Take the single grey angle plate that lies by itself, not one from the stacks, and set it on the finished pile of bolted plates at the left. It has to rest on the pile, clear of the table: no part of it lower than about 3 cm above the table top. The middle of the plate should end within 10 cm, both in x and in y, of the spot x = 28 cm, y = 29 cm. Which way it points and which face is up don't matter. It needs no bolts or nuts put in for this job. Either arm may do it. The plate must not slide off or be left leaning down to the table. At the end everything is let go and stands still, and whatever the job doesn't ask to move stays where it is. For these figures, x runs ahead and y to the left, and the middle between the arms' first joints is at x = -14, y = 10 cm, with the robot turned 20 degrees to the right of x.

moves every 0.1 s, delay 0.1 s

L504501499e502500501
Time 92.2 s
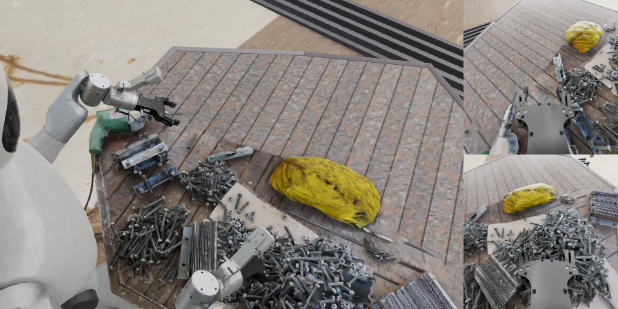C553 R524735342560560553566502425070e434723254 L456734461578558521525501403069e354726395

L515504497498500499500e508500504
L530507493495501498500e516500508
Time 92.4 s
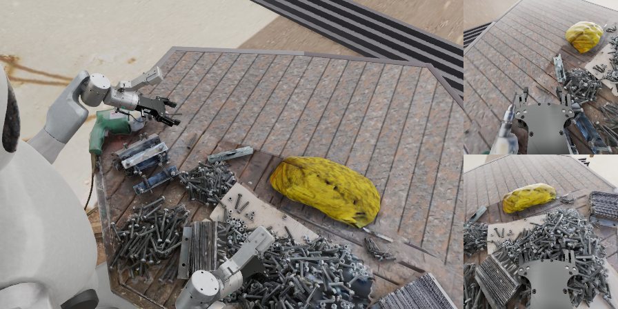C553 R524735342560560553566502425070e434723254 L459735460579558521525500403069e355726396

L543510490494501497500e523500511
L553513486493501498500e529498514
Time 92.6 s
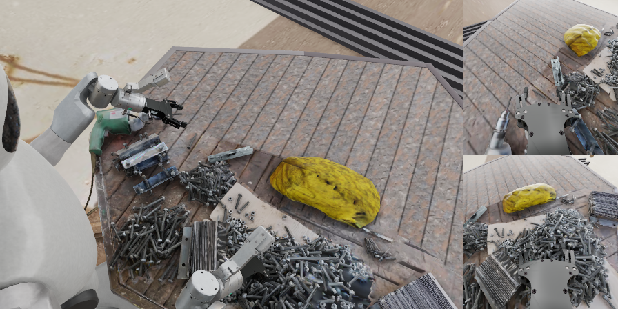C553 R524735342560560553566502425070e434723254 L467737459580557518525495403069e359726398

L559516481493502500500e534496516
L562518478493502502500e538494518
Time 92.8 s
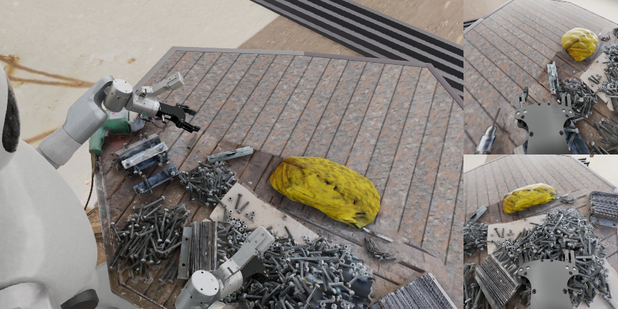C553 R524735342560560553566502425070e434723254 L478741456580558514524490404069e365726401

L560520477494502505500e539491519
L554522478497501507500e539488519
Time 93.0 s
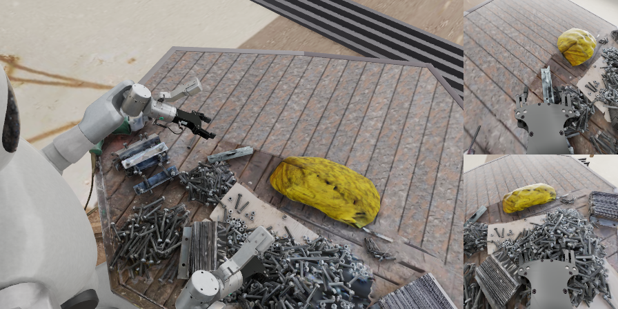C553 R524735342560560553566502425070e434723254 L490746451578562511524486404069e373724405

L546522481500500509500e537485518
L537523485502500511500e535483517
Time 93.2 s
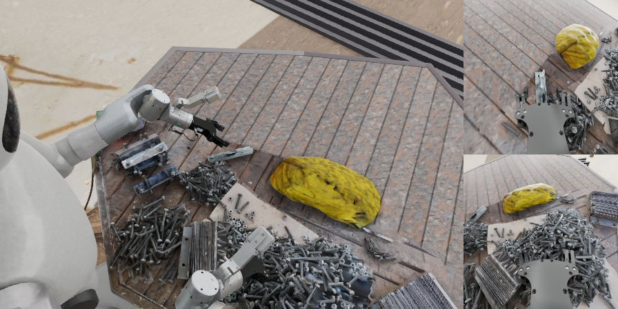C553 R524735342560560553566502425070e434723254 L500751447574567511526487404069e380721409

L528520492503499512500e533482516
L519517499505498511500e528483513
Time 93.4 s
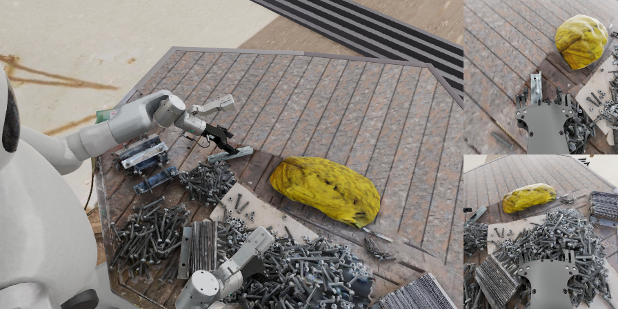C553 R524735342560560553566502425070e434723254 L505757445567573513528491404069e387718412

L513513504505498509500e523485510
L508509504504499507500e517488508
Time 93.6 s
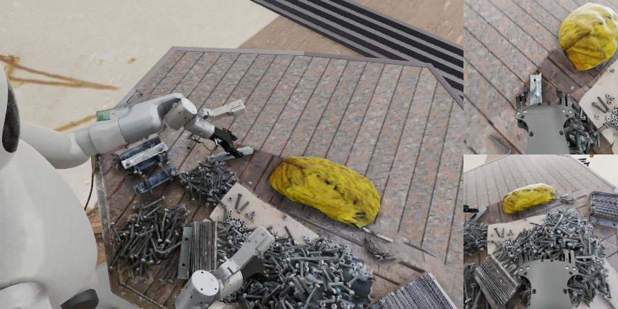C553 R524735342560560553566502425070e434723254 L508760446562577517530496405069e391715414

L504504504503499505500e510492505
L502501502e505496502
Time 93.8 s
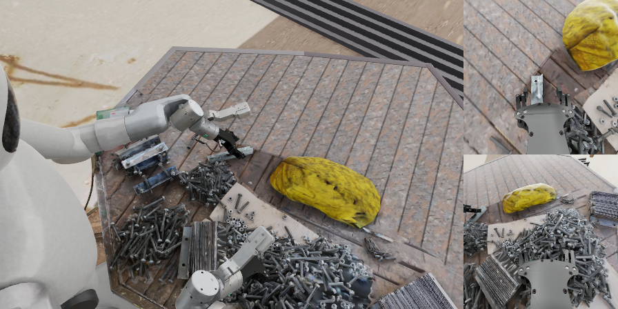C553 R524735342560560553566502425070e434723254 L509761447559579519531500405069e394713415

hold
hold
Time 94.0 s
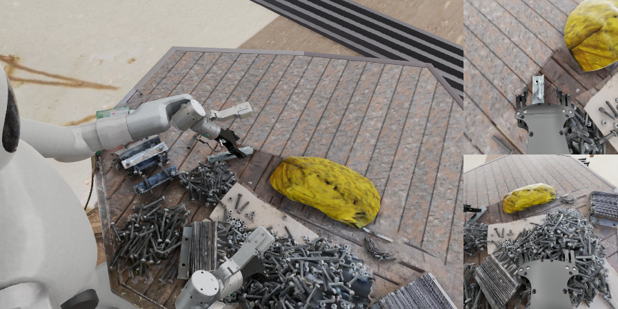C553 R524735342560560553566502425070e434723254 L509761447558579519531500405069e394712416

hold
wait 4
L504506500500501500460
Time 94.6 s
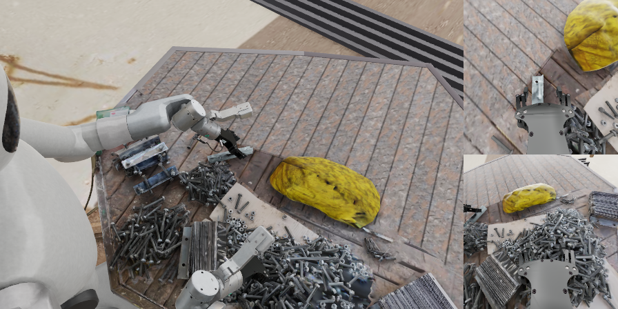C553 R524735342560560553566502425070e434723254 L509761447558579519531500405069e395712416

L508511501500501500460
L509511502500500500466
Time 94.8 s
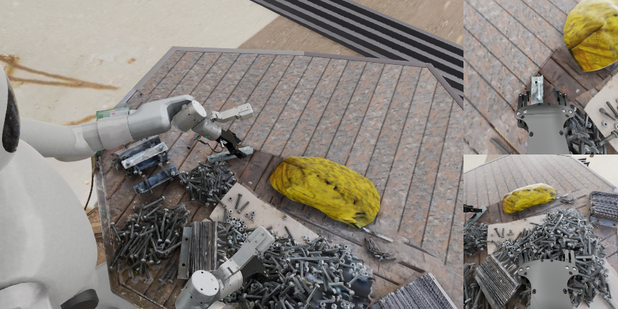C553 R524735342560560553566502425070e434723254 L510763447558579518530500405039e396712416

L506506502500500499484
L505504501501501499494
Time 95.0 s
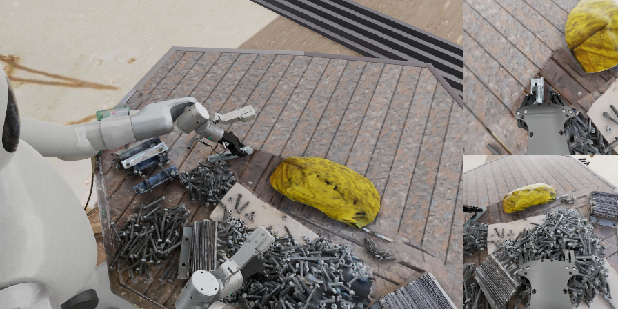C553 R524735342560560553566502425070e434723254 L512765447559579518530499405025e397711416

L504506502
L504505502
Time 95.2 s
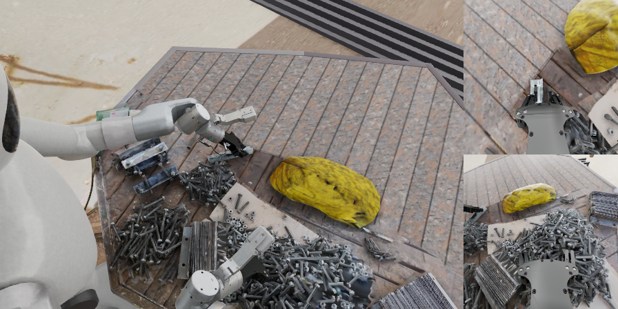C553 R524735342560560553566502425070e434723254 L513766448559579518530500405024e398711416

L504504501
L505504501
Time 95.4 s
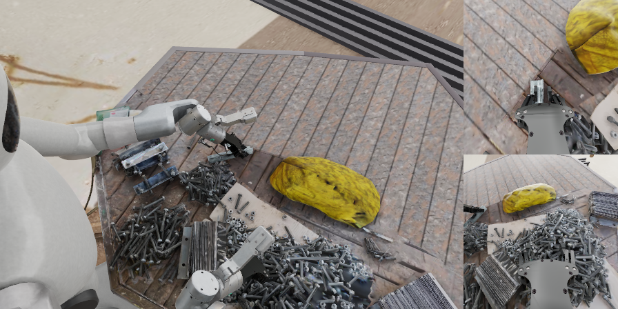C553 R524735342560560553566502425070e434723254 L513767448559579518530500405024e399710416

L505505501
L505504501e505494504
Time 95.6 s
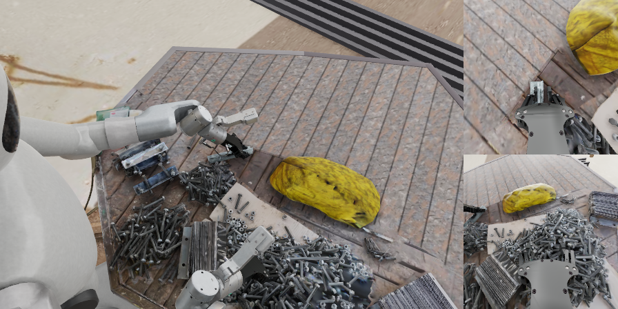C553 R524735342560560553566502425070e434723254 L515768448559579518530500405024e400709416

L503502500e503495505
L500500503
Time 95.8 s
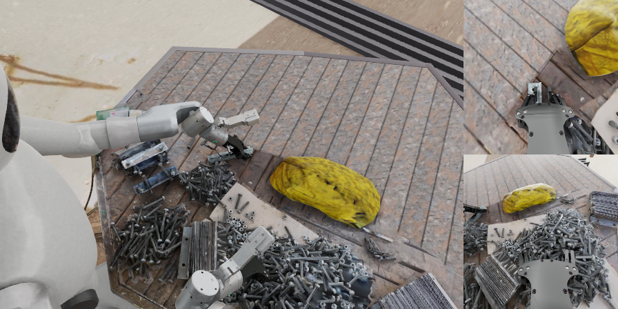C553 R524735342560560553566502425070e434723254 L515769447559579518529500404024e400709416

L499499503
L499499502
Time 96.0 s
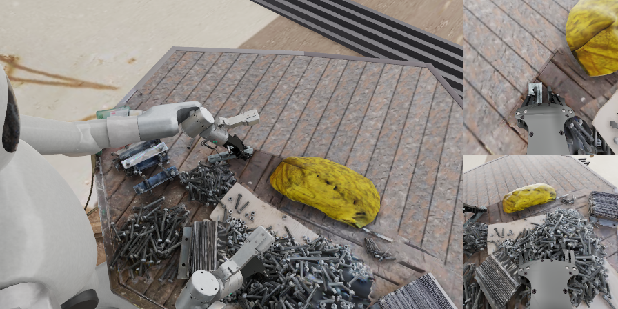C553 R524735342560560553566502425070e434723254 L515769448559579518530500404024e400709417

L500499502
hold
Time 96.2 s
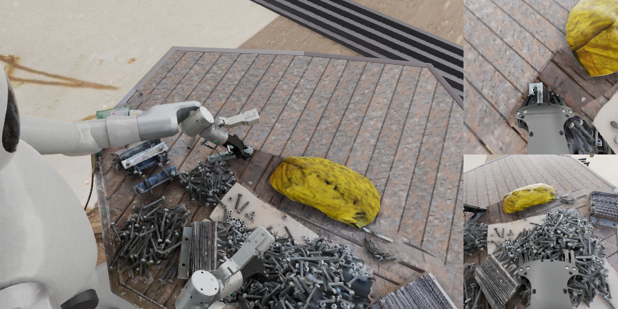C553 R524735342560560553566502425070e434723254 L515769448559579519530500404024e400709417

hold
L500500501500500500476
L500500501500500500476
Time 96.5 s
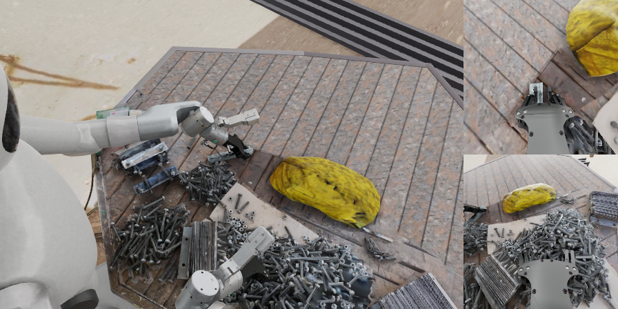C553 R524735342560560553566502425070e434723254 L515769448559579519530500404013e400709417

L500500500500500500487
hold
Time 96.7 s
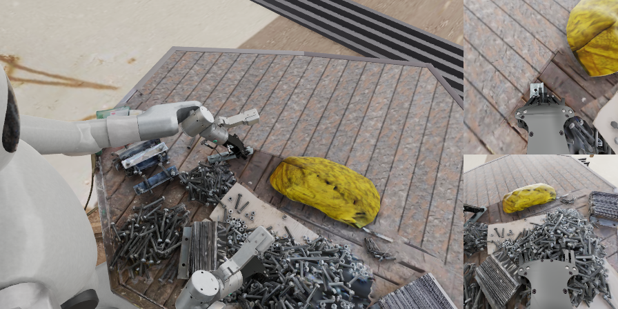C553 R524735342560560553566502425070e434723254 L515769448559579519530500404003e400708417

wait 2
L500487500
L500475500
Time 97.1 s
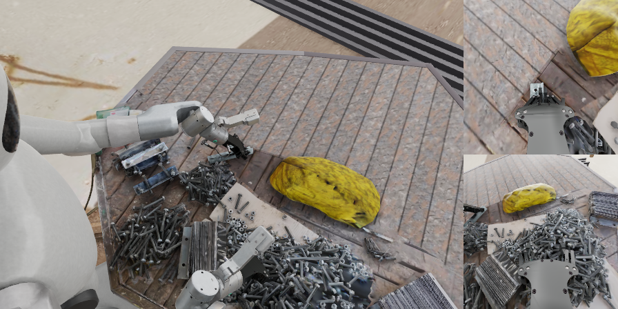C553 R524735342560560553566502425070e434723254 L514768448558579518529500404003e400708417

L502467502
L502466503
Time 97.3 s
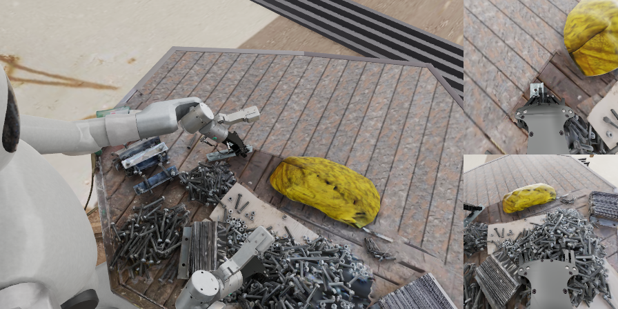C553 R524735342560560553566502425070e434723254 L514762447558579518529500404003e400708418

L502465503
L502465503
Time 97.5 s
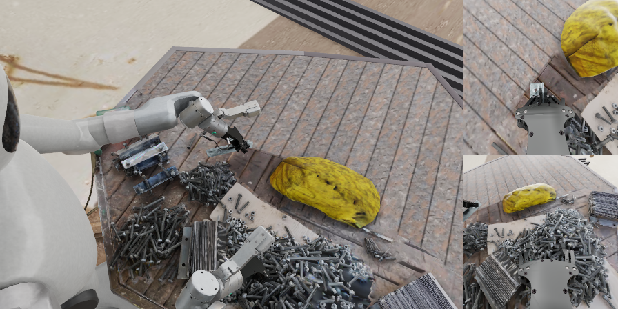C553 R524735342560560553566502425070e434723254 L514756448558579518529500404003e400707418

L502477502
L502490502e500495506
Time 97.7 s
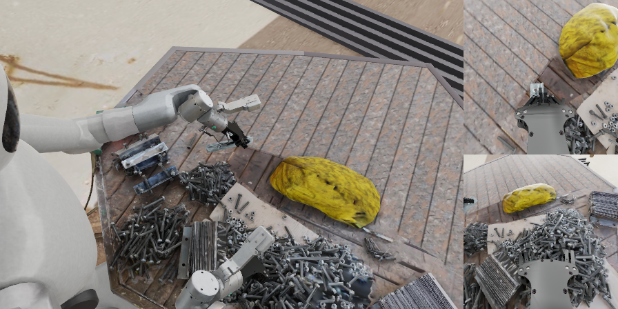C553 R524735342560560553566502425070e434723254 L515751448559579518529500404003e400707419

L500498502e499496505
L501497504
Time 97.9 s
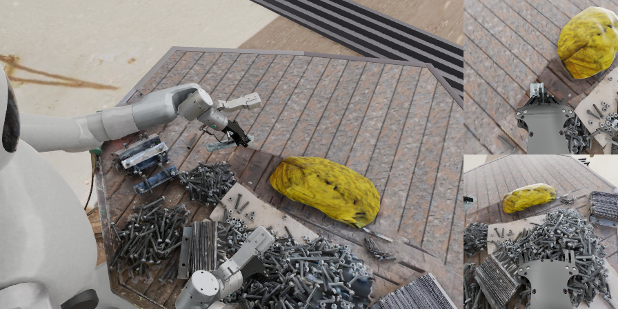C553 R524735342560560553566502425070e434723254 L514751447558579518529500404003e400706420

L501497502
L501497502
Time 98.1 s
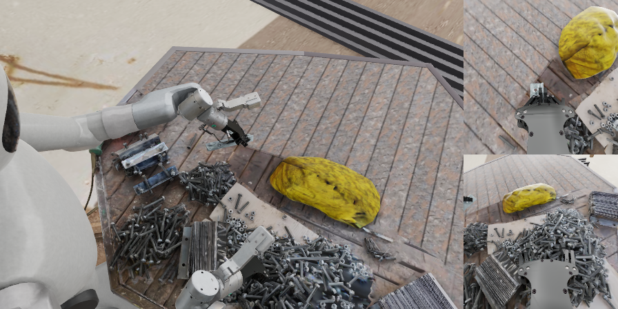C553 R524735342560560553566502425070e434723254 L515750448559579518529500404003e400706420

L501497501
L501497501
L501497501
L501498502
L501498502
L501498501
L501498501
L501498501
L501498501
L501498501
L500499501
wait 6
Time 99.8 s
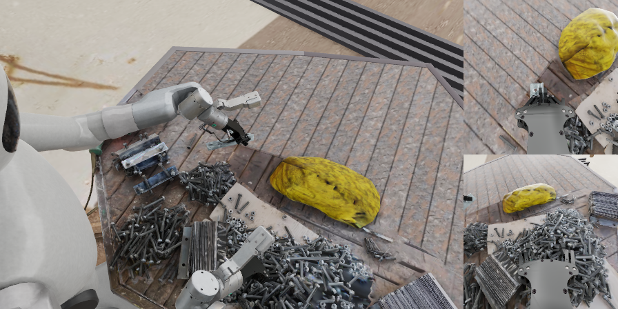C553 R524735342560560553566502425070e434723254 L515750448559579518530500404003e399706420

L485501498500502500498
L471500494499504500498
L463504494499504501498
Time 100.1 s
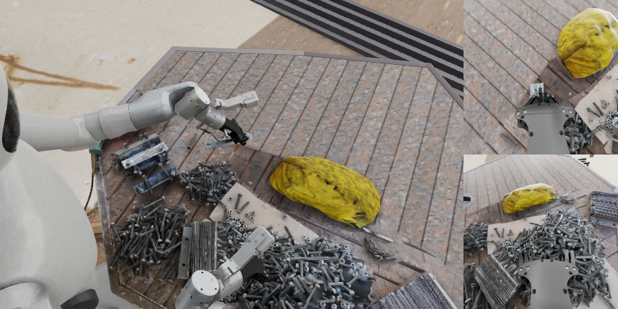C553 R524735342560560553566502425070e434723254 L510749447560578517527500404003e394708421

L463503493500504501498
L462503493500505501498e460501516
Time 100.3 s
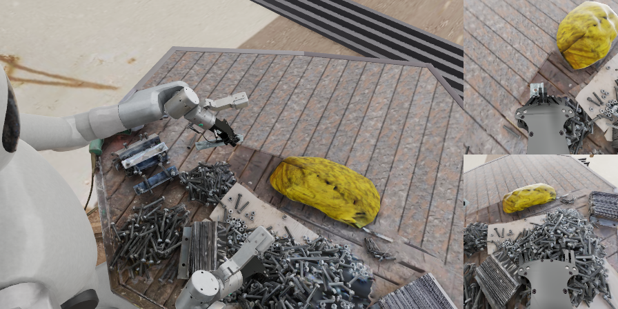C553 R524735342560560553566502425070e434723254 L502749446560579515524500403003e387710423

L463503493499505501498e459495519
L461504497501505501498
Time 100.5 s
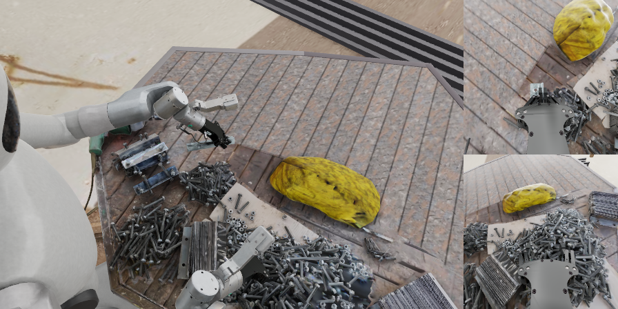C553 R524735342560560553566502425070e434723254 L495749444561579512521499402003e379710426

L462503494501505501498
L462504493500504501498
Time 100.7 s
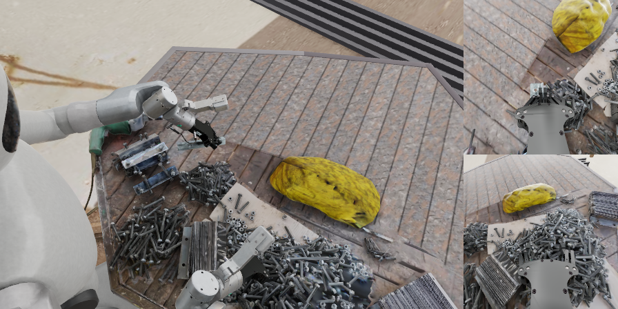C553 R524735342560560553566502425070e434723254 L486749442561579510516500401003e369708429

L463503493499504501498
L462503493499505501498e460478517
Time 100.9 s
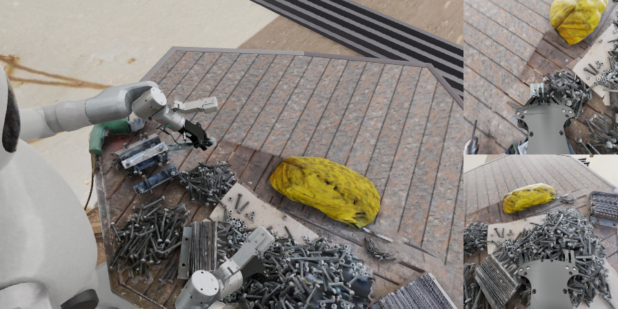C553 R524735342560560553566502425070e434723254 L481749441561579508514499401003e363707431

L463502494500505501498e460471519
L461504497502504502498
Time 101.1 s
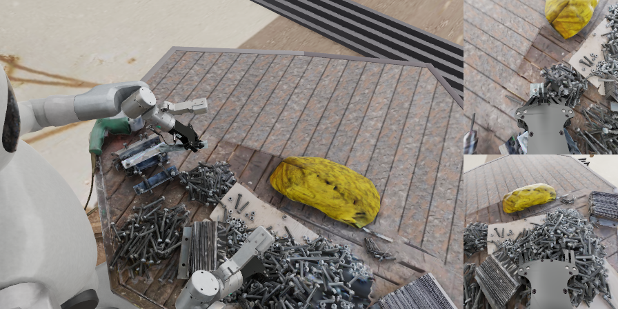C553 R524735342560560553566502425070e434723254 L474749440562578506510499401003e355702433

L461504493500505502498
L462504493499505501498
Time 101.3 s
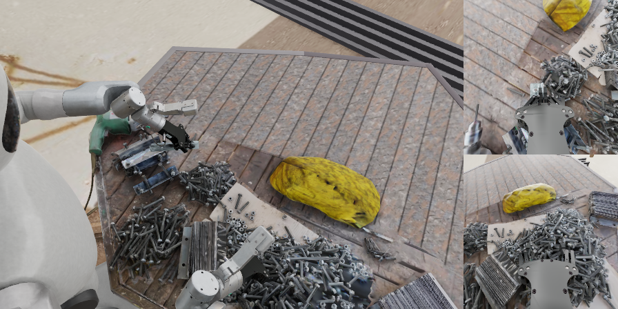C553 R524735342560560553566502425070e434723254 L465749438562579503506499400003e345695436

L462503495500504501498
L460504493500504502498e468457508
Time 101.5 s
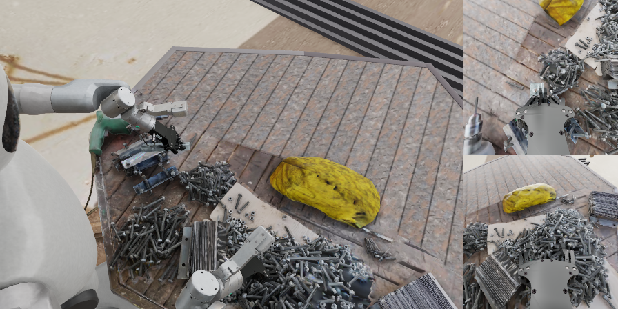C553 R524735342560560553566502425070e434723254 L459749437562578501504499400003e340690437

L461504493500505502498e472451509
L463506495501505502498
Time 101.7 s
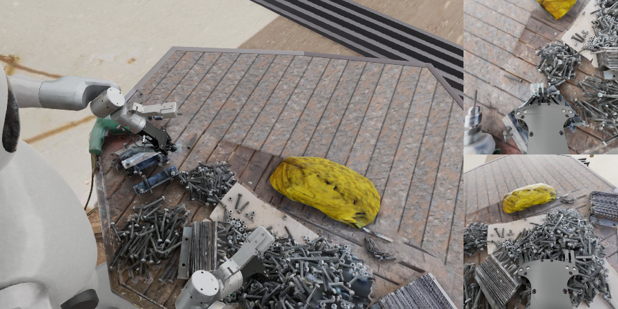C553 R524735342560560553566502425070e434723254 L452749435562578499500499400003e335681438

L468507495500504502498
L472508495500503503498
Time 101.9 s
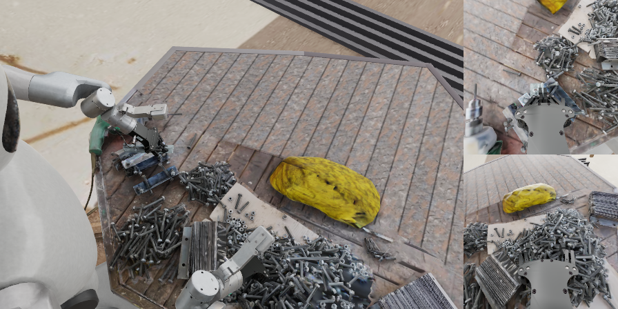C553 R524735342560560553566502425070e434723254 L447750434562578497497499400003e331672439

L478507497500503502498
L487505498
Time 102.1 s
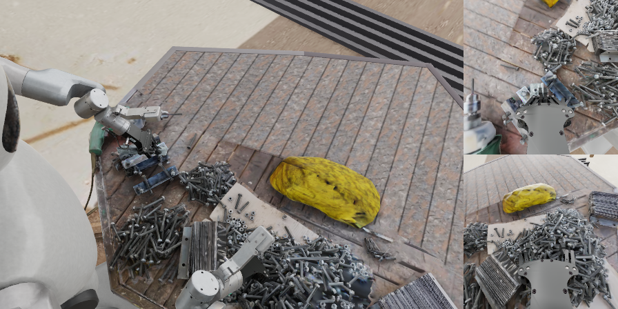C553 R524735342560560553566502425070e434723254 L443750433562579496495499400003e330665440

L492509499
L496511498
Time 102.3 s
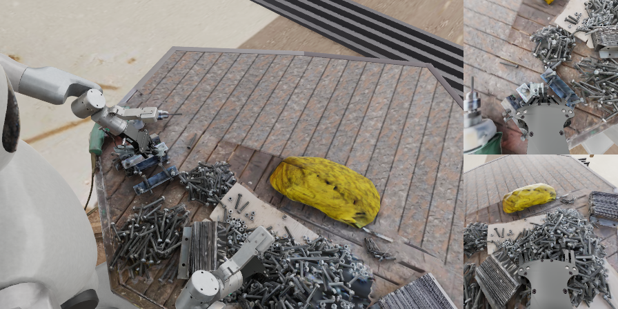C553 R524735342560560553566502425070e434723254 L441752433561579496494499400003e330664440

L497511499
L497509499
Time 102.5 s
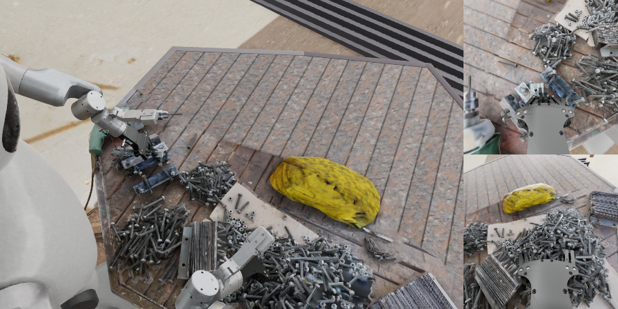C553 R524735342560560553566502425070e434723254 L441753433561579496494499400003e330664440

L497509500
L497509500
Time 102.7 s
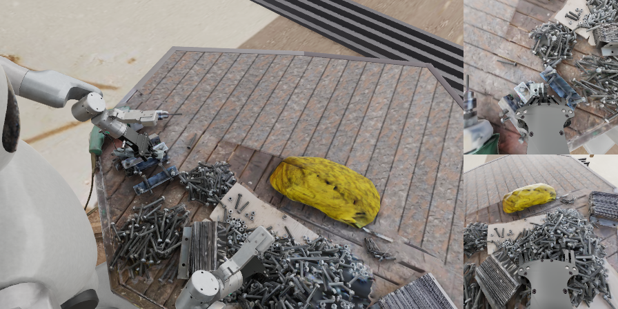C553 R524735342560560553566502425070e434723254 L441754433561579496494499400003e330665440

L497509499
L497508499
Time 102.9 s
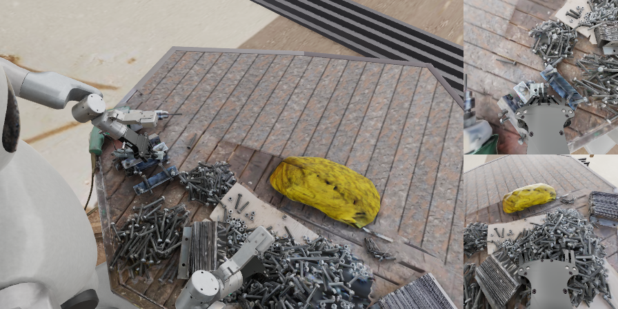C553 R524735342560560553566502425070e434723254 L440756433561579496494499400003e330666440

L498506500
L498503500
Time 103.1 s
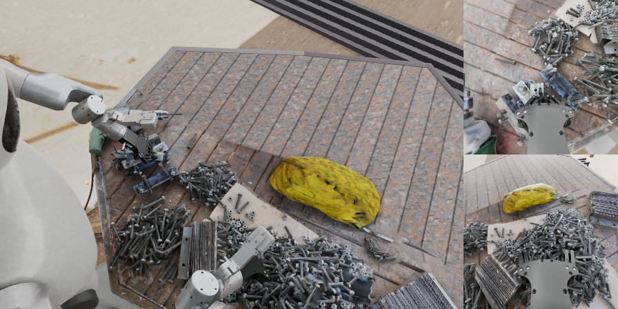C553 R524735342560560553566502425070e434723254 L440757433561579496494499400003e330667440

L498502500
L498502500
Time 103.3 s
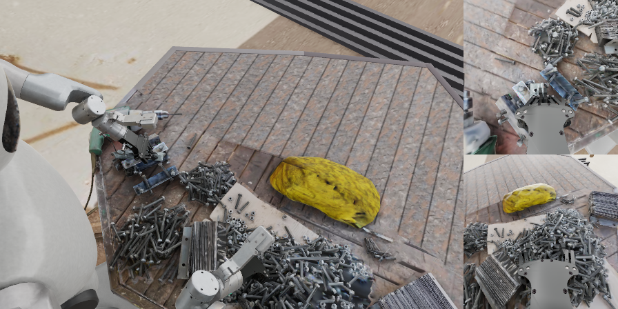C553 R524735342560560553566502425070e434723254 L440757433561579496494499400003e330667440

L499502499
L499502500
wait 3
L499501500500499501521
L499501500500499500521
L500500499500500500516
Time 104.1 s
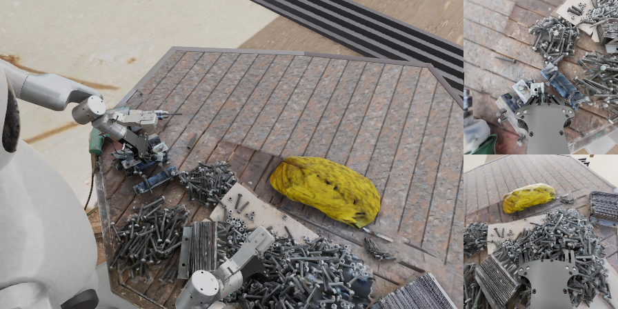C553 R524735342560560553566502425070e434723254 L440757433561579496495499400019e330667440

hold
hold
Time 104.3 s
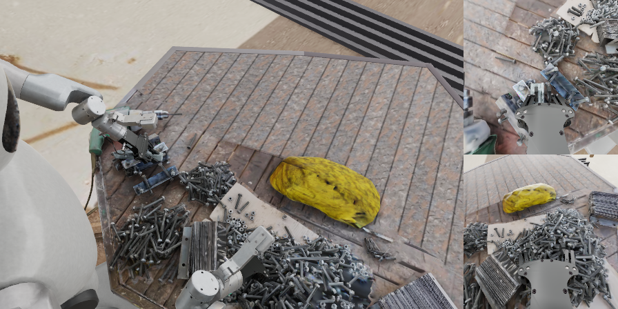C553 R524735342560560553566502425070e434723254 L440757433560580496495499400022e330667440

hold
hold
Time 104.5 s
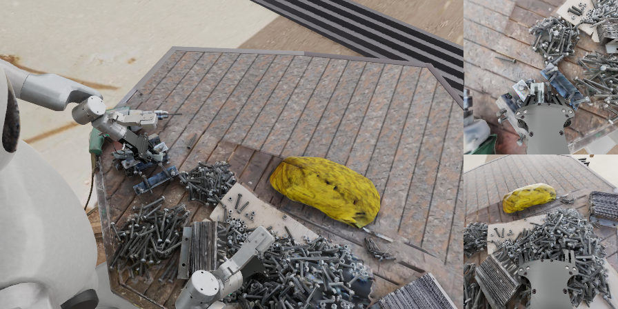C553 R524735342560560553566502425070e434723254 L440757433560580496495499400022e330665440

L500482499499500496500
L501465499499500492500
L497460503501501492500
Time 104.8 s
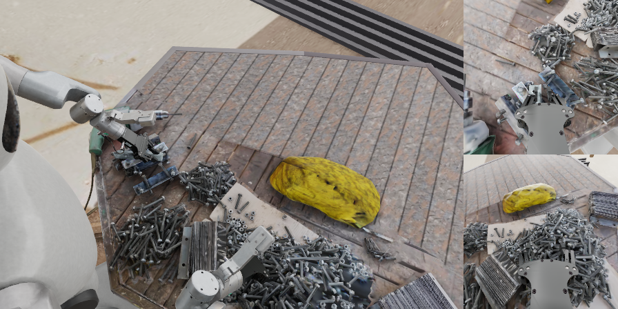C553 R524735342560560553566502425070e434723254 L441749432567575495496497400022e331656441

L495461502501501493500
L495478503502500497500
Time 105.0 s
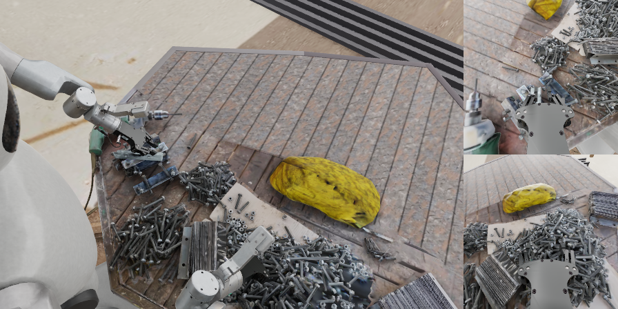C553 R524735342560560553566502425070e434723254 L440741432571570495495497400022e334644441

L498494503
hold
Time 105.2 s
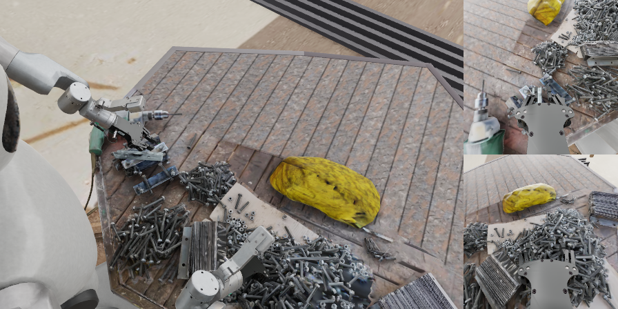C553 R524735342560560553566502425070e434723254 L440740433571570496495499400022e334639441

hold
hold
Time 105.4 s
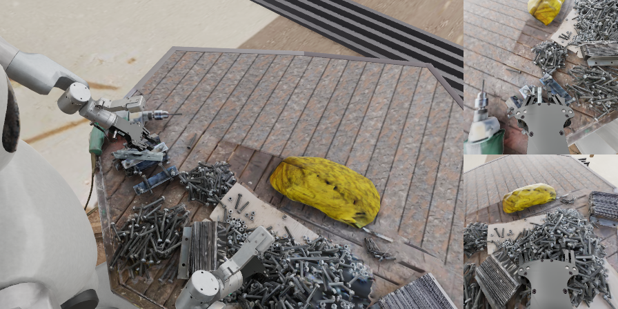C553 R524735342560560553566502425070e434723254 L440740433571570496495499400022e334639441

hold
hold
